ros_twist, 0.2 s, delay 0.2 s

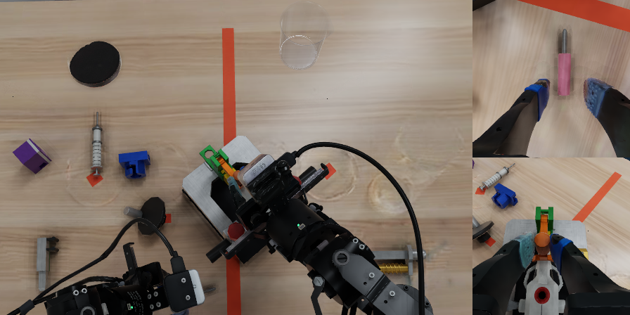R 323 -14 124, 68 54 -50, 62 -78 1, 14. L 174 73 25, 14 -49 -86, -97 -25 -1, 30. Camera 129 -4 816, 30 -1 -95, -4 -100 0

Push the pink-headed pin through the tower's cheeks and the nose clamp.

right_twist: {linear: {x: 0.000, y: 0.000, z: 0.000}, angular: {x: 0.00, y: 0.00, z: 0.00}}
right_gripper: {position: 0.000}
left_twist: {linear: {x: 0.003, y: -0.009, z: -0.030}, angular: {x: 0.02, y: 0.01, z: 0.02}}
left_gripper: {position: 0.030}
